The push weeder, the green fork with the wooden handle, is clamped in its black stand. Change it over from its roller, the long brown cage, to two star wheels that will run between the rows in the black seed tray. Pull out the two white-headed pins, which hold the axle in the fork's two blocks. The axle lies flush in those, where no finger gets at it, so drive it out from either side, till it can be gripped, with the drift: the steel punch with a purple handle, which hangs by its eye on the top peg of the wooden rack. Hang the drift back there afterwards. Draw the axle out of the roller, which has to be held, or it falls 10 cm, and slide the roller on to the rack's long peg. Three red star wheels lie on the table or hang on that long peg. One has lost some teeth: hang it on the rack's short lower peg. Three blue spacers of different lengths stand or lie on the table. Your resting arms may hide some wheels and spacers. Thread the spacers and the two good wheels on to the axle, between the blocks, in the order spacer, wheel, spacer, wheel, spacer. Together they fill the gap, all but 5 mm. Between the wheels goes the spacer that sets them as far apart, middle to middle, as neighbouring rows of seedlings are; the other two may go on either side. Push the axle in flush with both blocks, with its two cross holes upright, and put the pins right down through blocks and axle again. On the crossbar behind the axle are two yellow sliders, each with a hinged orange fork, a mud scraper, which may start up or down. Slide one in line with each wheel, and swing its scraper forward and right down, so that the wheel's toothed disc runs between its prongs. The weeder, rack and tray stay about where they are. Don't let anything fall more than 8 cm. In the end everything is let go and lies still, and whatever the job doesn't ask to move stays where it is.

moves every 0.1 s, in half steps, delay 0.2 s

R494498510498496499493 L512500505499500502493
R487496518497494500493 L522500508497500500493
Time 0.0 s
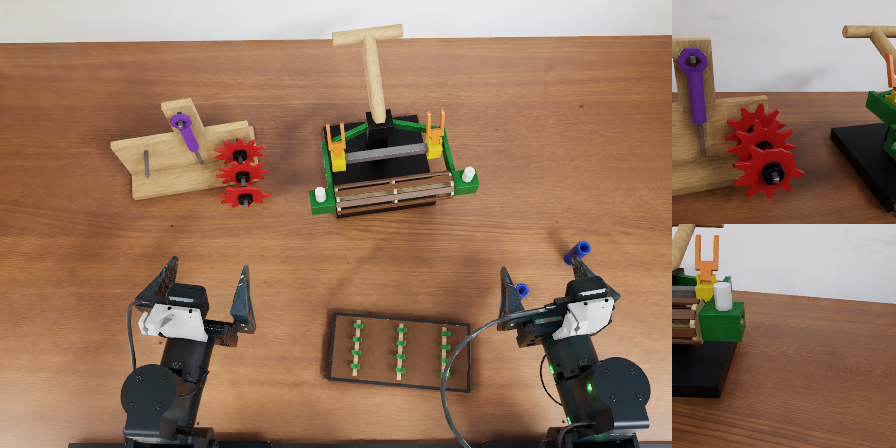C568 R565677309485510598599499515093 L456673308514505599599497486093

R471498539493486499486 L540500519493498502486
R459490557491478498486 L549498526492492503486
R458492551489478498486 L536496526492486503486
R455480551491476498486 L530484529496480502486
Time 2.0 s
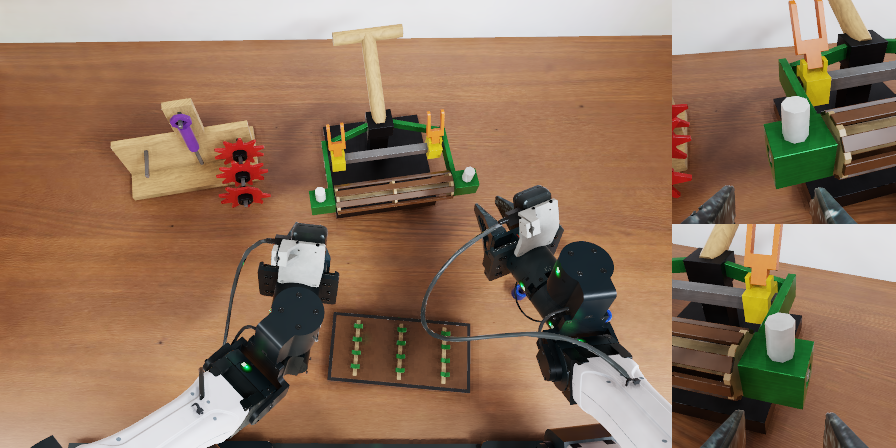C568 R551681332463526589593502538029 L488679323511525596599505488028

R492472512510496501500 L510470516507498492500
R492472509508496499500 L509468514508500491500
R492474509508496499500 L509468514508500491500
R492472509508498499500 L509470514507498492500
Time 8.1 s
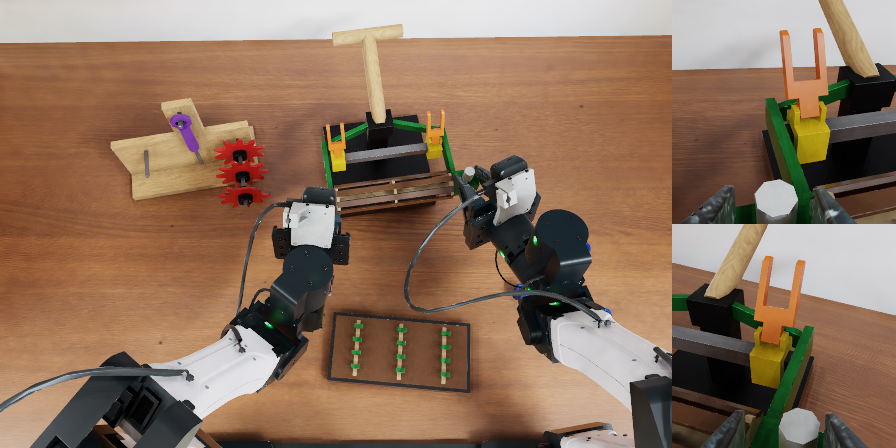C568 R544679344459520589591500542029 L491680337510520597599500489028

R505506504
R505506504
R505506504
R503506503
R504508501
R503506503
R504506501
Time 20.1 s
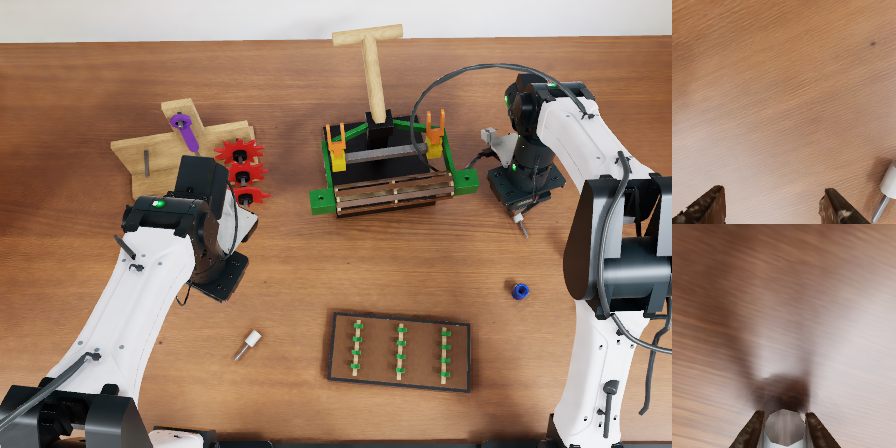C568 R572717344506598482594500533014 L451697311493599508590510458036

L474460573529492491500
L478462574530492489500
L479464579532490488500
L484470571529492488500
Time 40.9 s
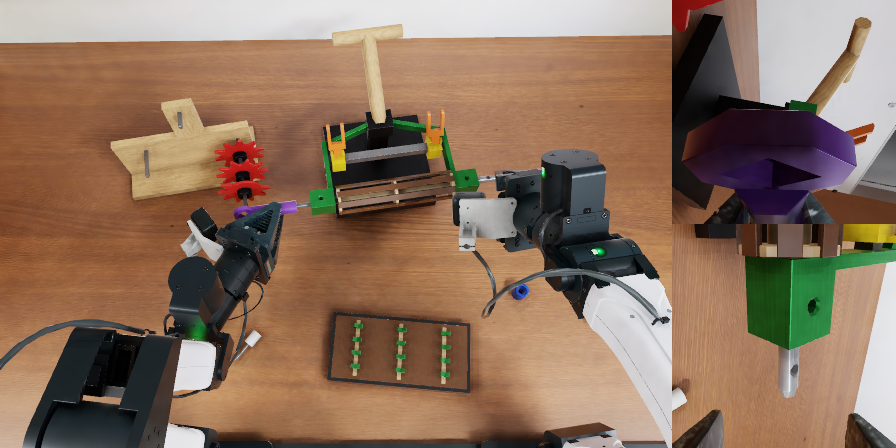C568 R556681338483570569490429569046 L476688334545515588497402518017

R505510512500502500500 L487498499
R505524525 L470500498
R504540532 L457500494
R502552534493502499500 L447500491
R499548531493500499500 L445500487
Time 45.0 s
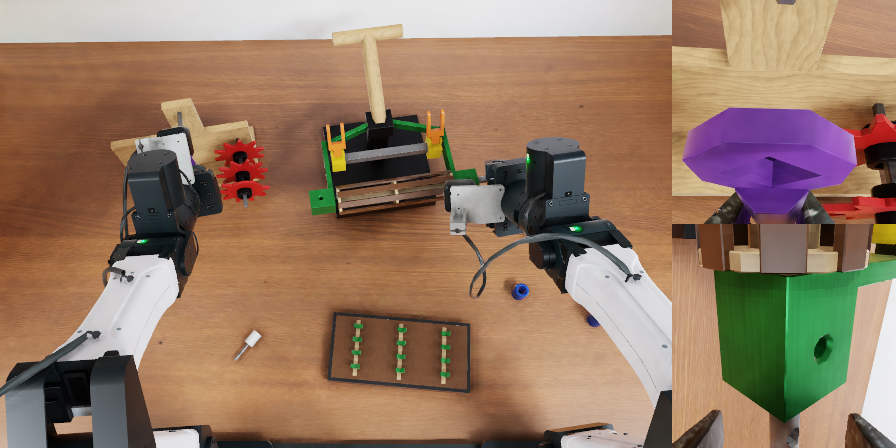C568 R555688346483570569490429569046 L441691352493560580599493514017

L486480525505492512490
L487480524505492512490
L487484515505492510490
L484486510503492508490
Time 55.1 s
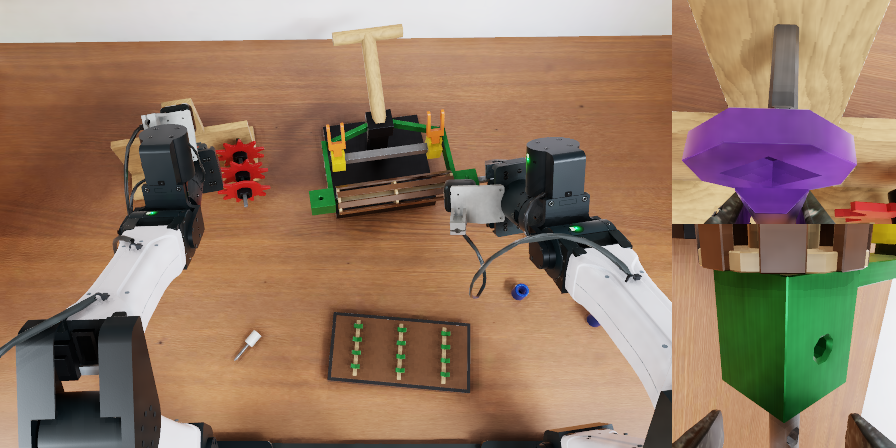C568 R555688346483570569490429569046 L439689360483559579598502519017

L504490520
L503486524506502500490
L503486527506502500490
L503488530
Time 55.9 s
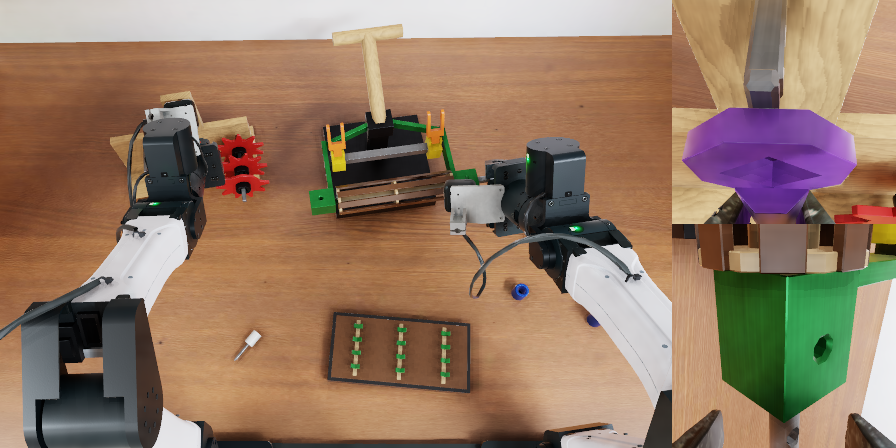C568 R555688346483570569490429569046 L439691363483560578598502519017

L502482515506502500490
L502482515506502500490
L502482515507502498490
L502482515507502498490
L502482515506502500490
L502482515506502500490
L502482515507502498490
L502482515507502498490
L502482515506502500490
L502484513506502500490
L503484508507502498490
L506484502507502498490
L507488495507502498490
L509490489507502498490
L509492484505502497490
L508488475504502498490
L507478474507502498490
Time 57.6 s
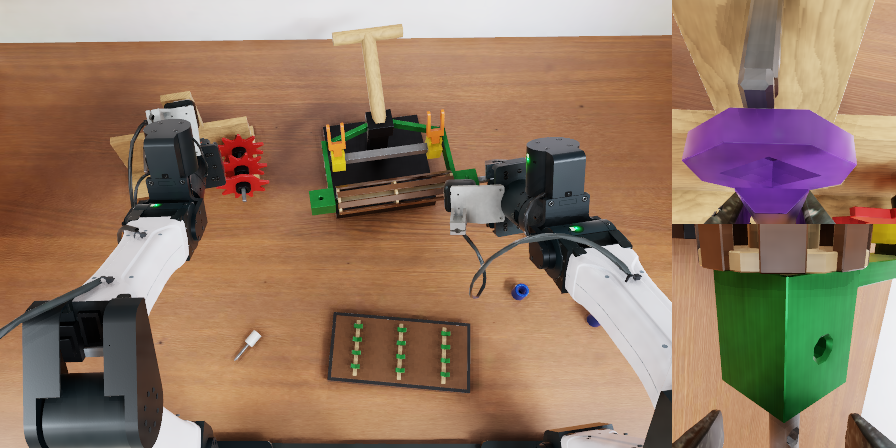C568 R555688346483570569490429569046 L439692362484560579598502519017

L504464477511502499490
L504466477510502498490
L503474481508502499490
L499480489506502500490
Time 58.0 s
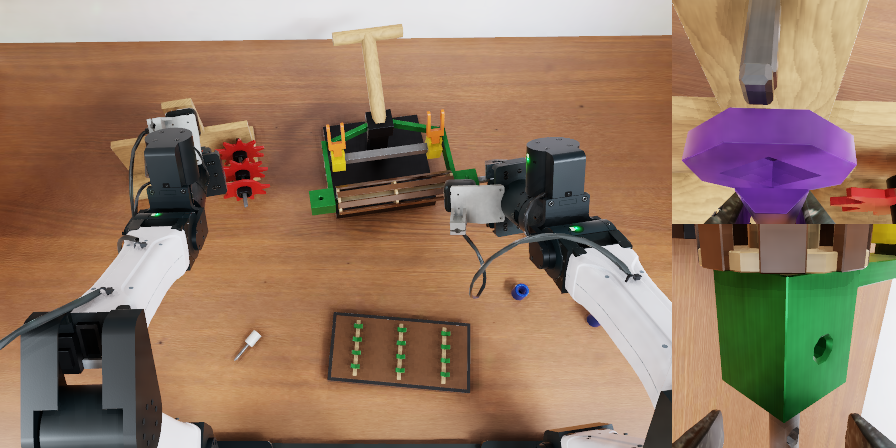C568 R555688346483570569490429569046 L440691359484559579598502518017

L495486496
L496486499
L496486502504500498490
L496486505
L495486506
L498486506
L498486506
L496486505
L498486506
L498486506
L498486506
L498486506
L498486506
L496486505
L496486505
L496488505
L496488505
L496488505
L496488505
L496488505
L496488505
L499490504
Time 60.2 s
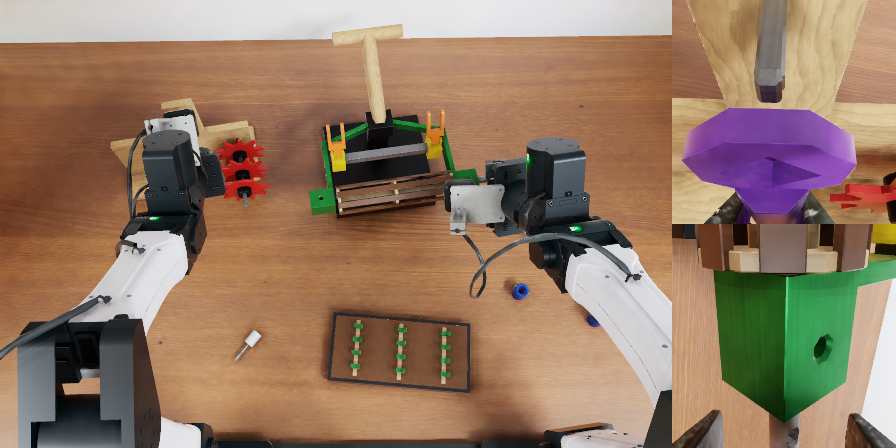C568 R555688346483570569490429569046 L440690359484558579598502519017

L500492503
L502494501
L502494501
L502494501
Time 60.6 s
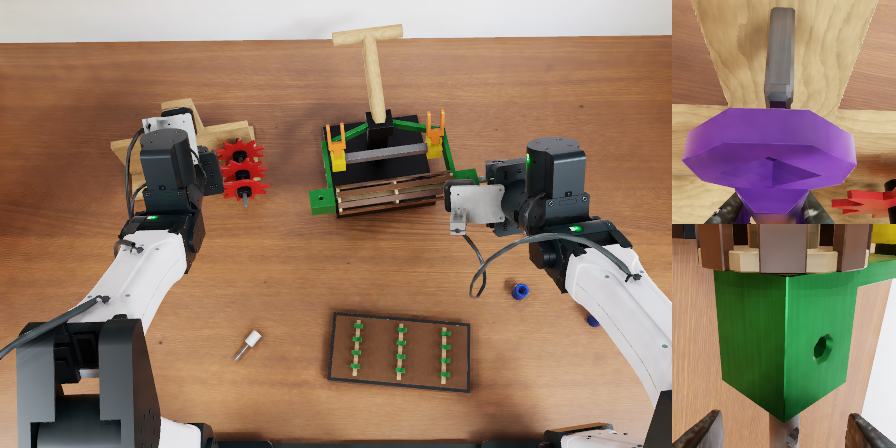C568 R555688346483570569490429569046 L439690359484558580598501519017

L502494501
L500494500
L502494501
L502494501
L500494500
L500494500
L500494500
L500494500
L500494500
L500494500
L500494500
L500494500
L500494500
L500496500
L500494500
L500496500
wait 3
L499496504
L501496508
L501496508
L500502503
L500508500
L501510498
L501510498
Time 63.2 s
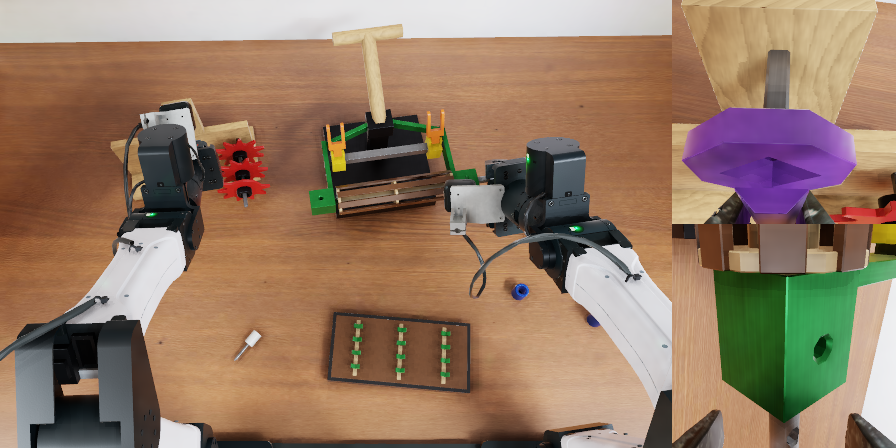C568 R555688346483570569490429569046 L439688361484556581598501519017

L501510498
L501510498
L501510498
L501510498
L500510500
L500510500
L500508500
L500508500
L500508500
L500508500
L500508500
L500508500
L500508500
L500508500
L500508500
L500508500
L500508500
L500506500
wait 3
L500500503
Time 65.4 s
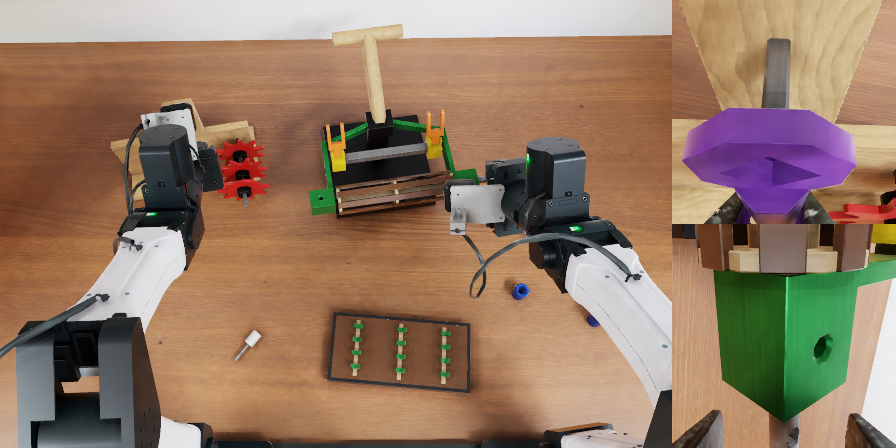C568 R555688346483570569490429569046 L439688361484557581598501519017

L500500506
L498502509
L498502509
L498502511
L498500514
L497500516
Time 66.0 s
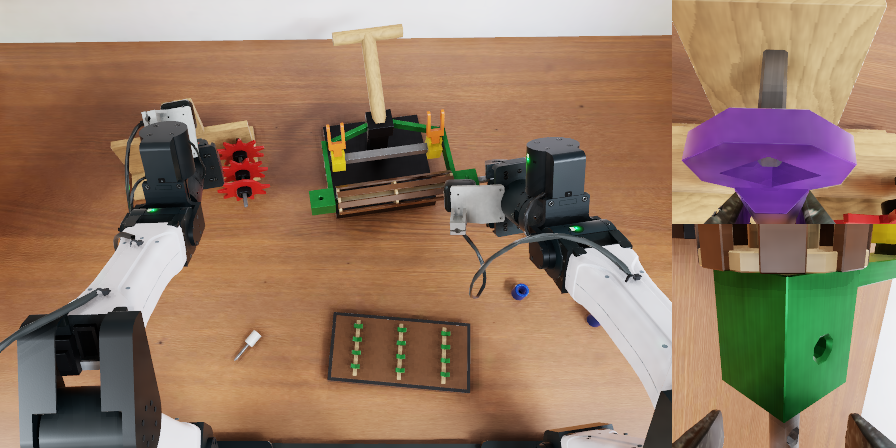C568 R555688346483570569490429569046 L439689362484557580598501519017

L494502516
L495502512
L496502505
hold
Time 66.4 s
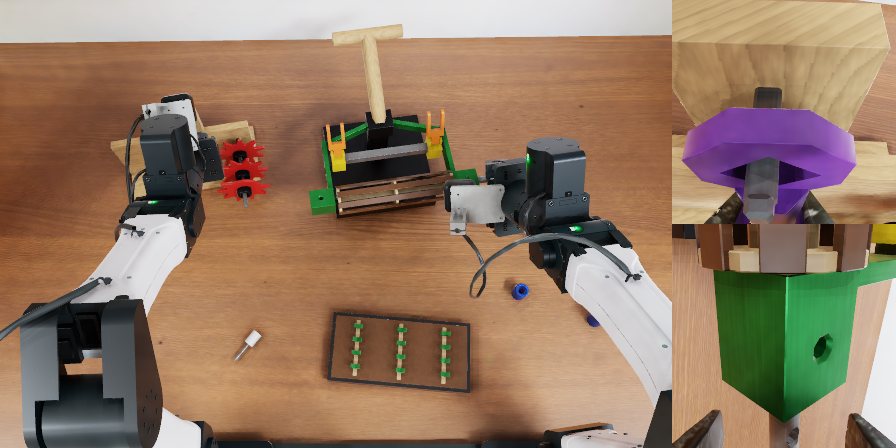C568 R555688346483570569490429569046 L439689365484557581598501519017

hold
hold
L498500499500502500523
L500500500500502500523
L500500500500502500516
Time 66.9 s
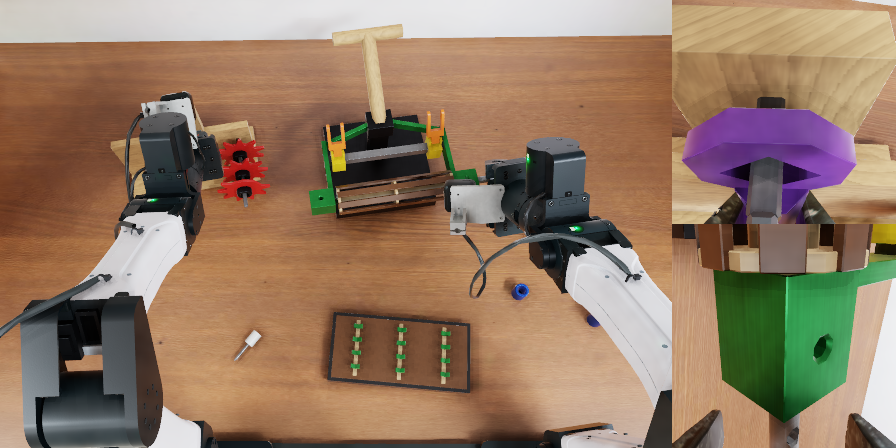C568 R555688346483570569490429569046 L439689365484557581598501519020

hold
hold
hold
L501502493
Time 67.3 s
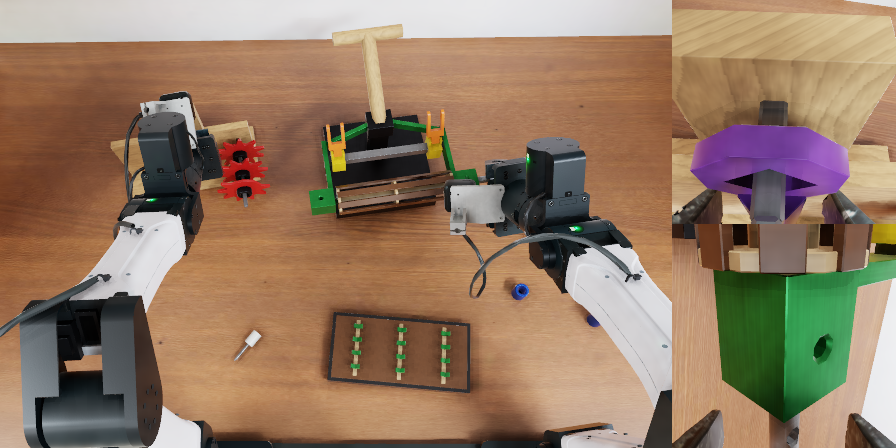C568 R555688346483570569490429569046 L439689365485557581598500518038

L503500484
L507500464
L513498445
L516496429498498499493
L518492428498496496493
L520492435492484491486
L522494442488476484488
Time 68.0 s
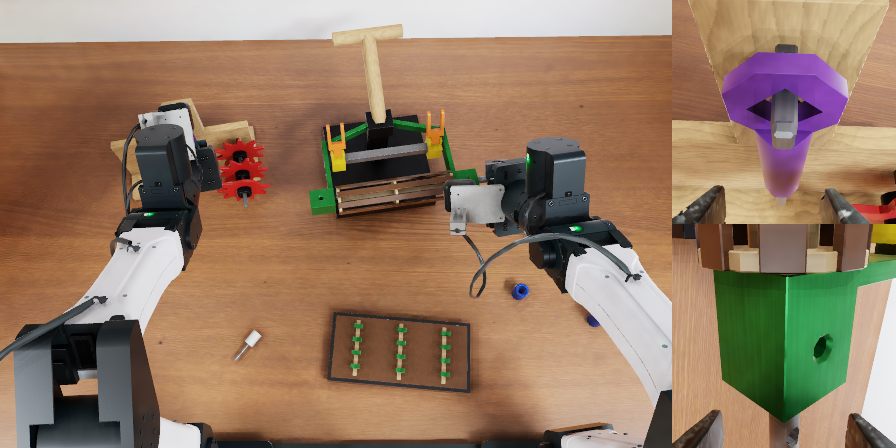C568 R555688346483570569490429569046 L439687359485557581598500518034

L518490452487466478494
L510474467491458477500
L510454479498454475500
L510446482501450474500
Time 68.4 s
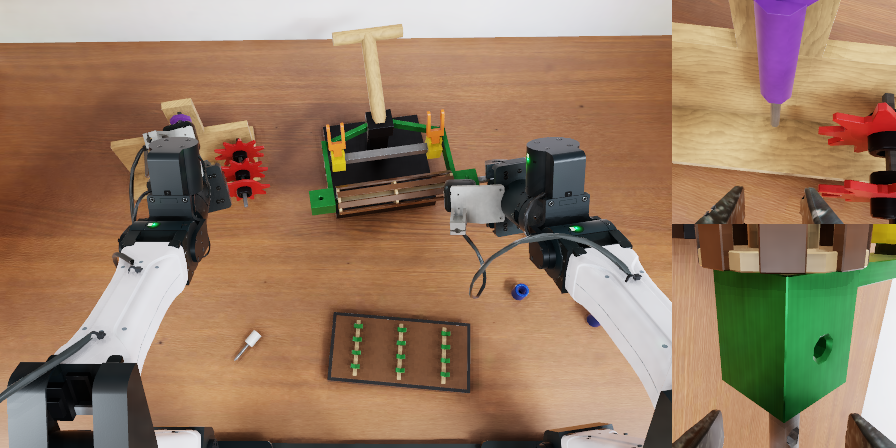C568 R555688346483570569490429569046 L443690349483569571596496527021

L510448479498448475500
L510452479498448475500
L510454482498448475500
L511464481495448475500
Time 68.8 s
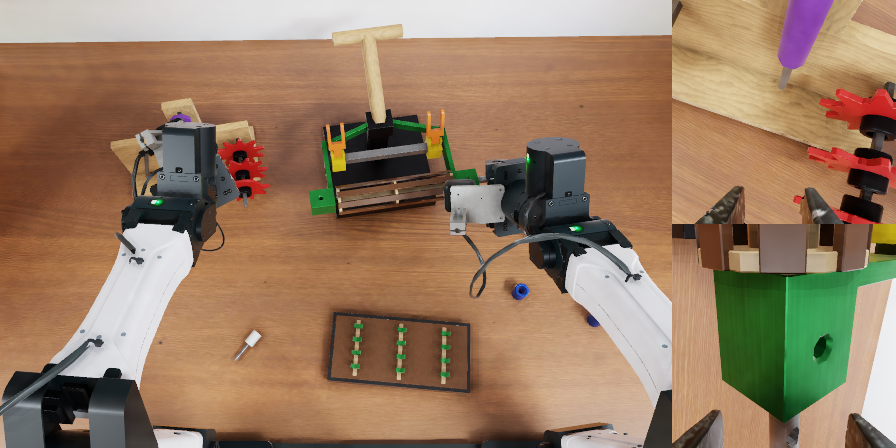C568 R555688346483570569490429569046 L446684345478578558586487549021

L513472482494448473500
L514480483491448474500
L516488488490448475500
L520492496490450475500
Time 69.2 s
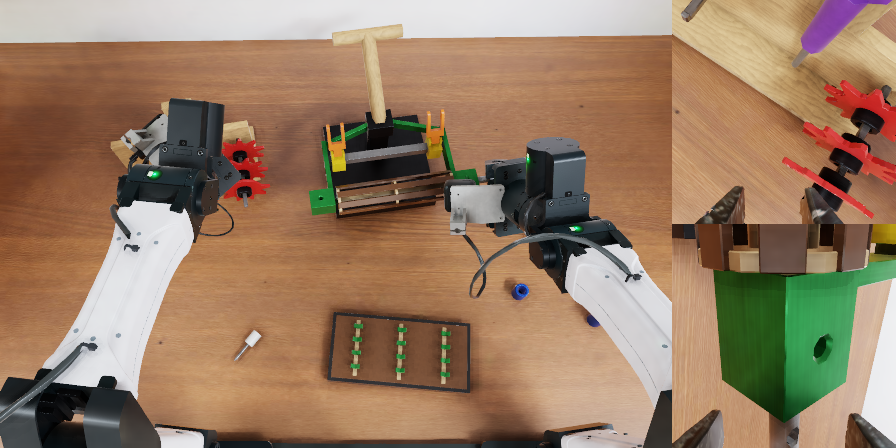C568 R555688346483570569490429569046 L447679341477585548572482567021

L522502506490450472500
L526508512488452471500
L528512516488452471500
L528512516487452470500
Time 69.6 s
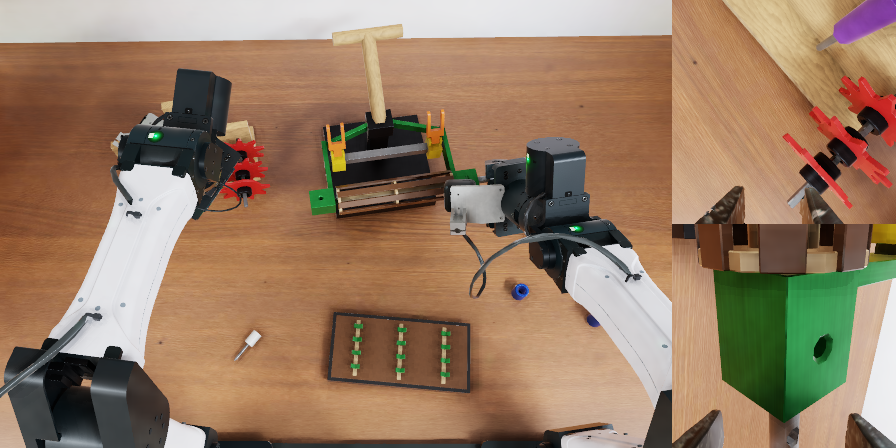C568 R555688346483570569490429569046 L449677340477591535552481583021

L527512515485452471500
L527512515485454471500
L522514514485454471500
L519516514484454473500
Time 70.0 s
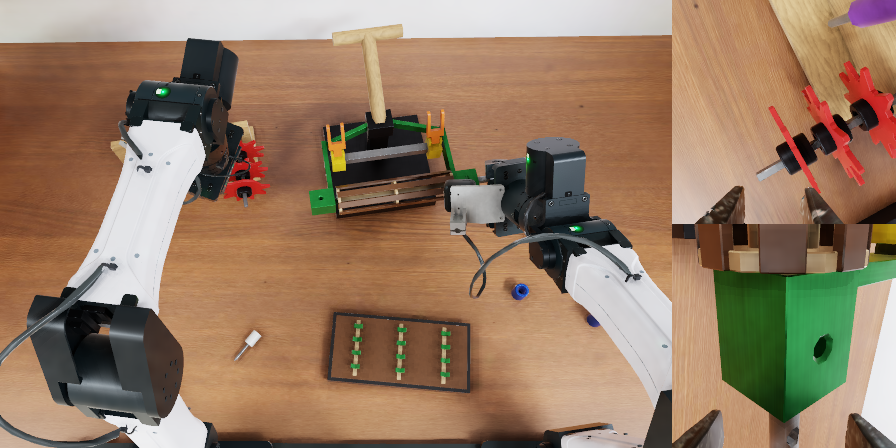C568 R555688346483570569490429569046 L453678343484596522530484594021

L521516513484454473500
L522516514484452473500
L522522511483456474500
L521528510484458476500
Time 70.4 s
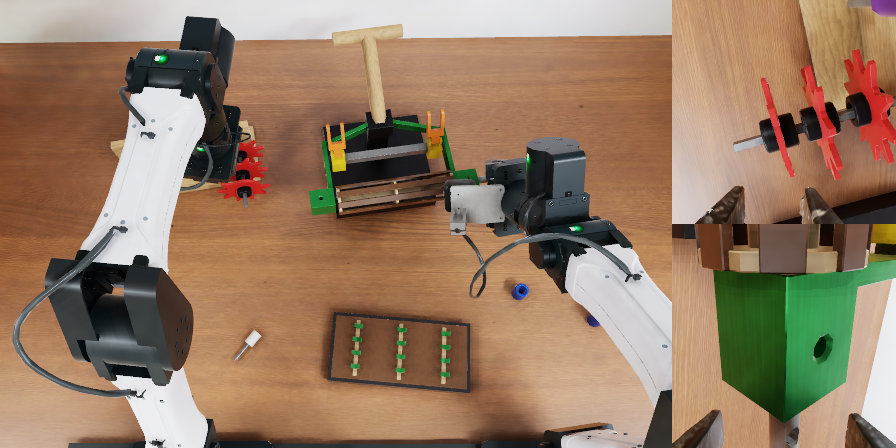C568 R555688346483570569490429569046 L456679347495599511505490599021

L514534505486468483500
L511534499489478488500
L508530497492486493500
L507530492493490496500
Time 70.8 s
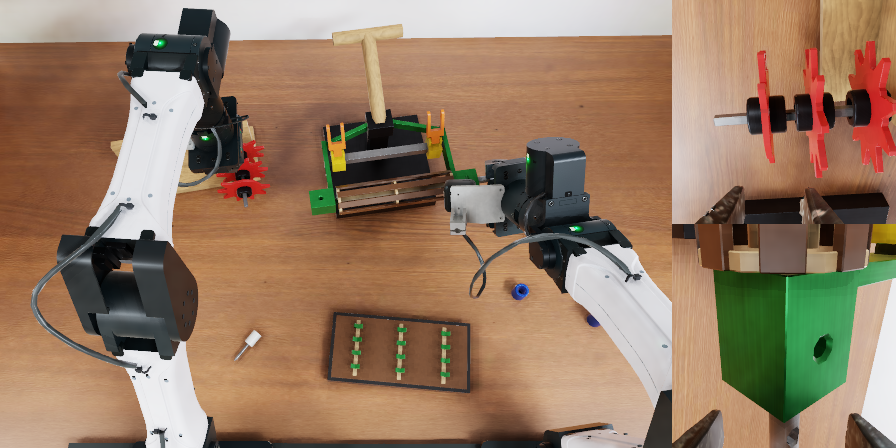C568 R555688346483570569490429569046 L459683349504600505489495599021

L504534490491492498500
L502540486489492498500
L500542484489494501500
L500542484489494501500
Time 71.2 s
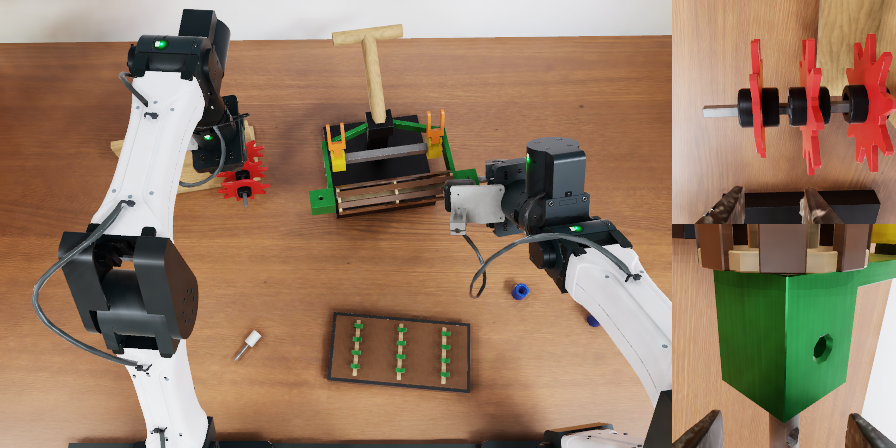C568 R555688346483570569490429569046 L460683350506600507486494599021

L500538482489496501500
L500532482489496501500
L500528482489496501500
L499526483489496501500
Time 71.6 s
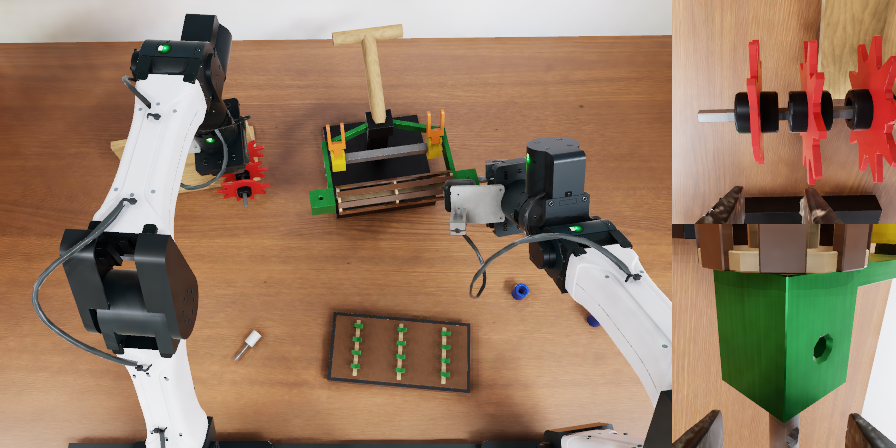C568 R555688346483570569490429569046 L460685350506600506486494599021

L499526483490496502500
L499526483490496502500
L499526483490496502500
L499526483490496502500
L499526483490496502500
L499518486492496501500
L499512492
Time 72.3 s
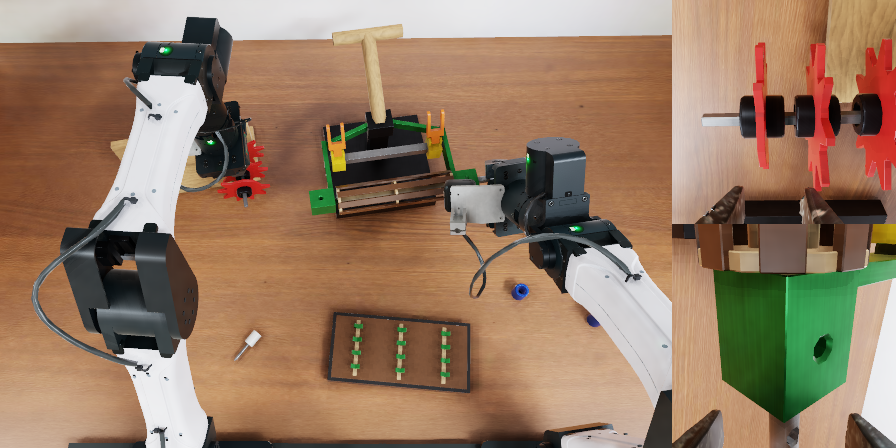C568 R555688346483570569490429569046 L460687349506600505485496599021

L500508497
L500508497
L500506497
L500506497
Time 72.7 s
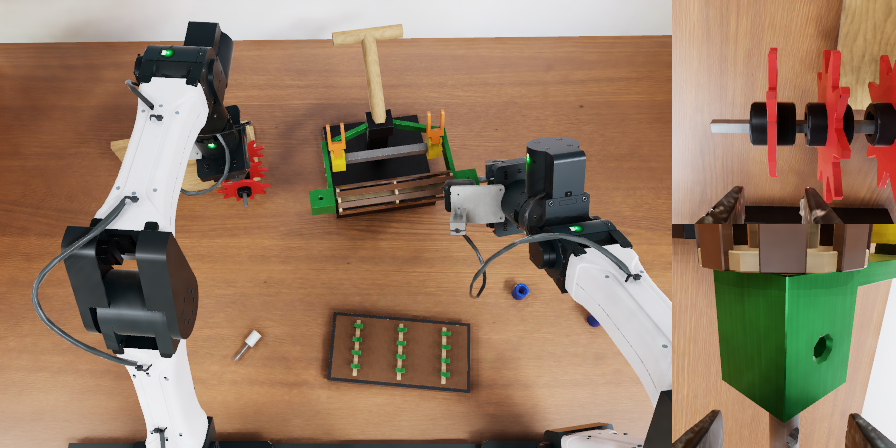C568 R555688346483570569490429569046 L460688348506600503484498599021

L500506497
L500506497
L500504497
L500504497
L500504497
L500506497
L500506497
L500504497
L498508496
L498514496
L498524496
L498528496
L497522495
L498518496
L498516499
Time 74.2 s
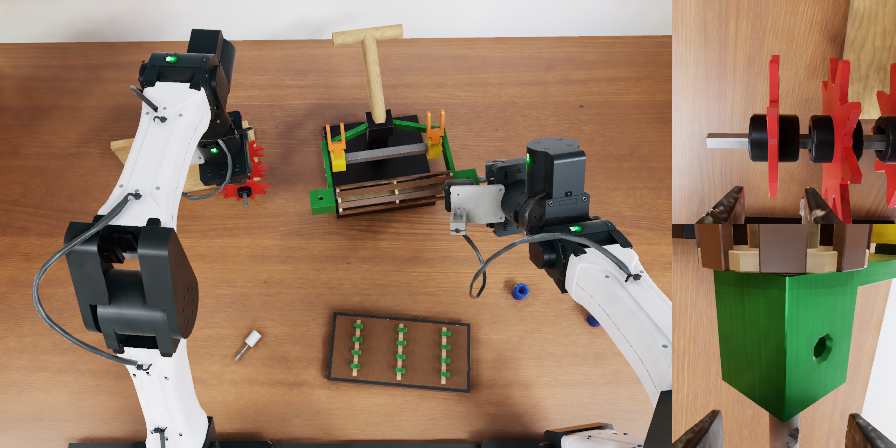C568 R555688346483570569490429569046 L460692348506600502484499599021

L498516499
L498518496
L498512499
L500512497
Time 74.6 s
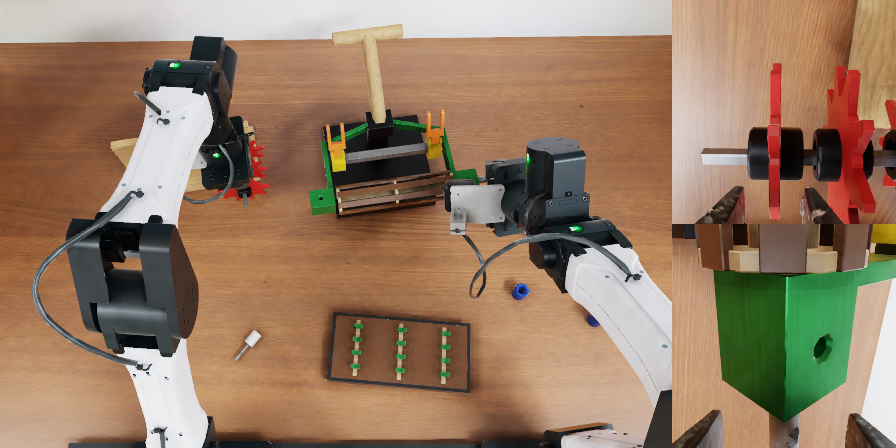C568 R555688346483570569490429569046 L460695348506600502484499599021

L500514500
L500512497
L500508497
L500504497
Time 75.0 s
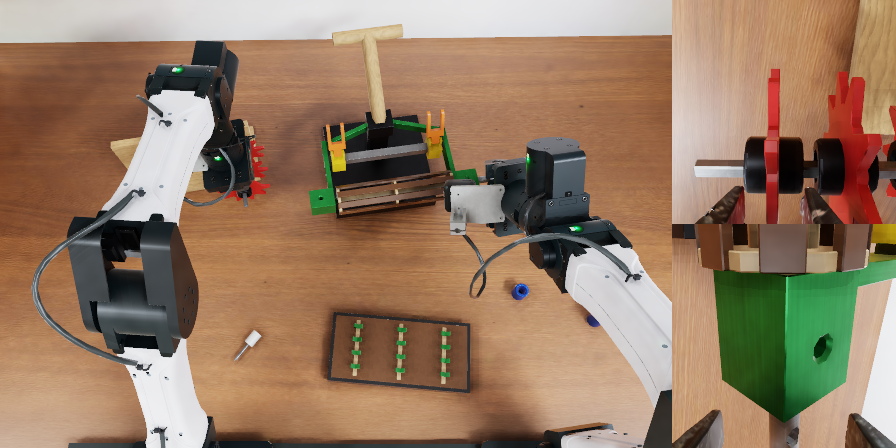C568 R555688346483570569490429569046 L460697348506600502484499599021

L500504497
L500504497
hold
hold
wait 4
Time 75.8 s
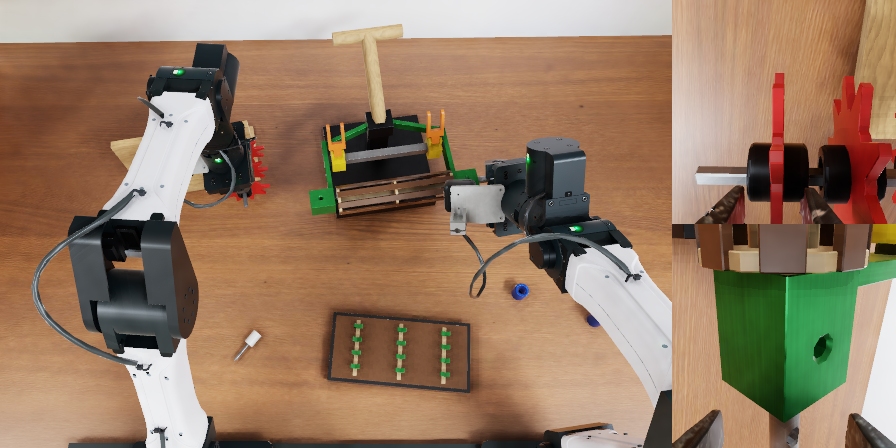C568 R555688346483570569490429569046 L460697348506600502484499599021

hold
L500498500501500498493
L500498500500500500493
L500498500500500500489
L499496502500500500491
L499496502500500500494
